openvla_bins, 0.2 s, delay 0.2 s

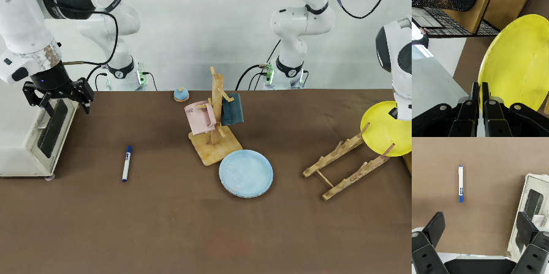R -357 -63 758, 1 61 79, -100 8 -5, 88. L 616 -85 864, 54 22 81, -69 67 28, 6. Camera 892, 1 -59 -81

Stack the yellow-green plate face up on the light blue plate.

128 128 128 128 128 128 255 131 115 112 128 128 128 0
